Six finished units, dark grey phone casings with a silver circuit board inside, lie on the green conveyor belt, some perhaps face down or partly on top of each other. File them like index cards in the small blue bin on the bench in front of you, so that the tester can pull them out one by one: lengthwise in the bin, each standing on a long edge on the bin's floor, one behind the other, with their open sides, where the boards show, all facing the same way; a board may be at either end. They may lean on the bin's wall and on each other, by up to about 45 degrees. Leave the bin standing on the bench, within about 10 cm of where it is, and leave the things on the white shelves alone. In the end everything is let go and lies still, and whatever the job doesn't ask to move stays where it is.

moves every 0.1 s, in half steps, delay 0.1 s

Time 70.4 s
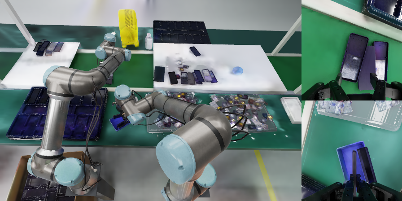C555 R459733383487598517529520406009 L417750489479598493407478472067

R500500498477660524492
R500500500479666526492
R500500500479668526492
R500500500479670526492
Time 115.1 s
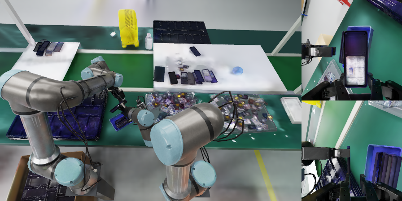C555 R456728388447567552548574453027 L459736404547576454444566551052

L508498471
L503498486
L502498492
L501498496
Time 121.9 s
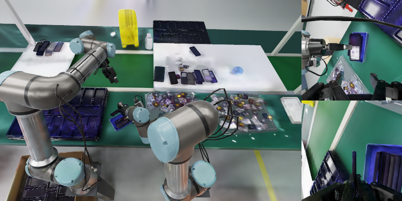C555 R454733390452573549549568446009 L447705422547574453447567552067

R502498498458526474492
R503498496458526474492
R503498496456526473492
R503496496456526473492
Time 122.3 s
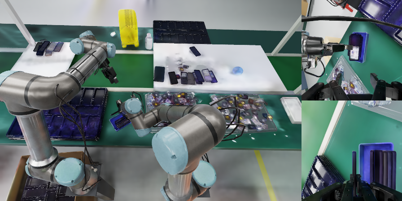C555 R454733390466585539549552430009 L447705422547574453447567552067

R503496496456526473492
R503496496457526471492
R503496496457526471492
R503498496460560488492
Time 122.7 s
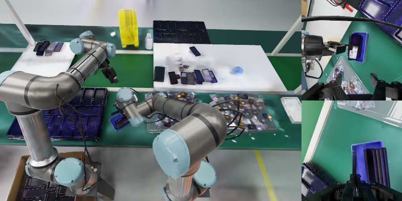C555 R455733390479594526545532417009 L447705422547574453447567552067

R500498498465594501492
R500498498471628513492
R500500500476650520492
R500500500479662524492
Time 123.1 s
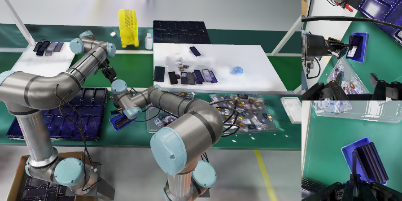C555 R455733389488598516515517403009 L447705422547574453447567552067

R500500500481666525492
R500500500481668527492
R498500502481670527492
R498500502481672527492
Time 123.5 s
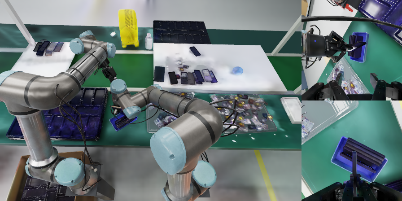C555 R455733389489598515448507415009 L447705422547574453447567552067

R498500502479672526492
R498500502479674526492
R500500502479676526492
R500500502479676526492
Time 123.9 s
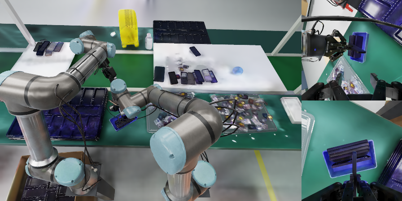C555 R455733389489598515405494468009 L447705422547574453447567552067

R500500502480678529492
R500500502481668527492
R500500502483656525492
R500500500486628520492
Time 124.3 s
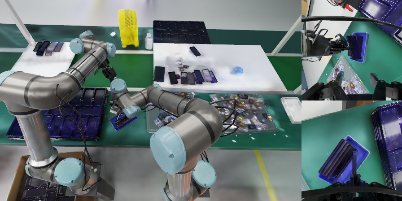C555 R455733389489598515408484537009 L447705422547574453447567552067

R500500500489600516492
R500498500492566511492
R500498500495540507492
R500498502497520504492
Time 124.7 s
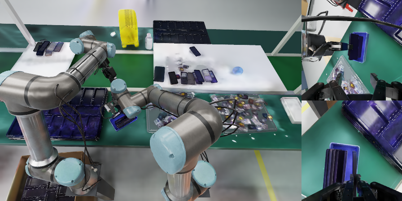C555 R455733389489598515435481574009 L447705422547574453447567552067

R500498502500510502492
hold
hold
hold
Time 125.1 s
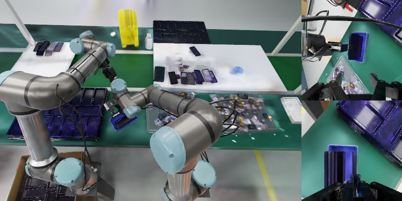C555 R455733389488598515441481578009 L447705422547574453447567552067

R500510500507500503492
R502522500513498509492
R502534498513498509492
R502542498511498506492
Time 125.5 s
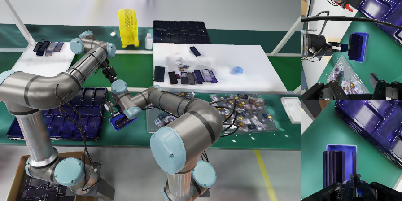C555 R455734390487598517441478578009 L447705422547574453447567552067

R502546498506498503492
R502548498
R502550498
R500550498
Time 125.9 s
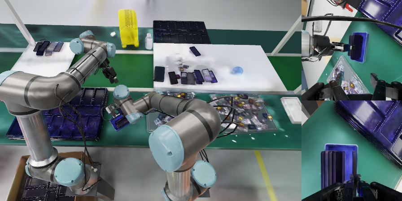C555 R455739390485597521442474577009 L447705422547574453447567552067

R500548498
R503540496
R503534494
R506528491
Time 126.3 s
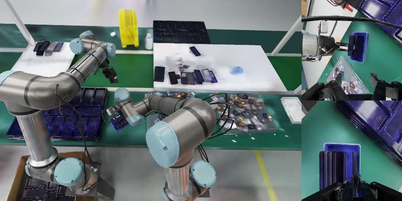C555 R455744390485597521441474577009 L447705422547574453447567552067

R508524489
R506518491
R505514493
R503510494500500500514
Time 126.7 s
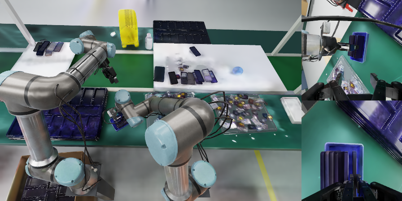C555 R456746389485597521441474577009 L447705422547574453447567552067

R503508496500500500505
R503506496500500500505
R502506498500500500505
R506500491
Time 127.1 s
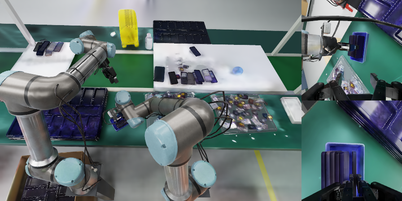C555 R456747388485597521442474577015 L447705422547574453447567552067

R511494486500500500495
R516472479
R519446475
R509416483491500494500
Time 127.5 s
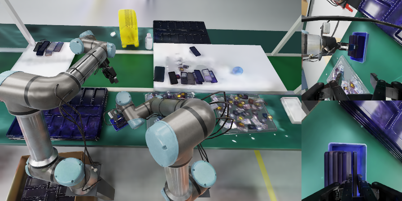C555 R457746387485597521442474577014 L447705422547574453447567552067

R499392496484500489500
R489380506477502483540
R483376513471502480540
R483382513470502478540
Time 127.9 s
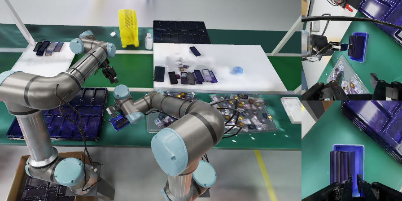C555 R457736386489598515441481578014 L447705422547574453447567552067

R484388511468502476540
R488416508475502481540
R493444505482500486533
R496468501489500492518
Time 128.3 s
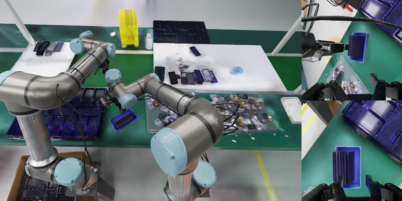C555 R456723387498600503441496580053 L447705422547574453447567552067

R498482500494500497517
R498492500498500500513
R498494500
hold
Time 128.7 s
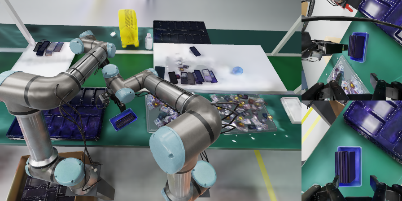C555 R455720388500600500441500581071 L447705422547574453447567552067

hold
hold
hold
hold
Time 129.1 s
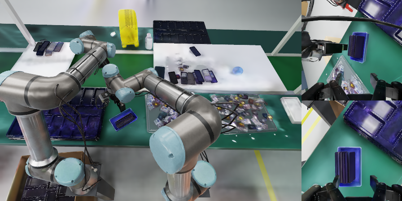C555 R455720388500600500441500581071 L447705422547574453447567552067

hold
hold
hold
hold
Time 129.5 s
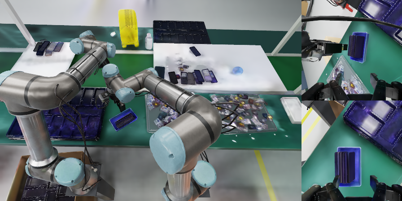C555 R455720388500600500441500581071 L447705422547574453447567552067

hold
hold
hold
hold
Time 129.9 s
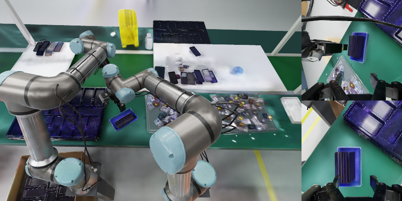C555 R455720388500600500441500581071 L447705422547574453447567552067

done
